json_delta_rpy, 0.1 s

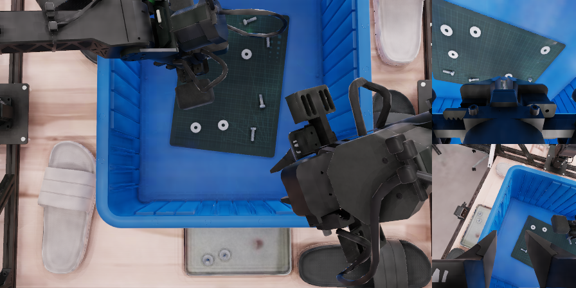R -134 -77 380, -20 59 -78, 94 34 1, 31. L 87 35 110, 10 -34 -94, 98 21 3, 10. Camera -118 -7 861, 6 2 -100, 0 -100 -2

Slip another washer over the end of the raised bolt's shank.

{"right": {"grip": 0.40}, "left": {"position": {"x": -13.6, "y": 2.7, "z": 11.8}, "rotation": {"roll": -3.6, "pitch": -0.4, "yaw": -1.0}, "grip": 0.00}}
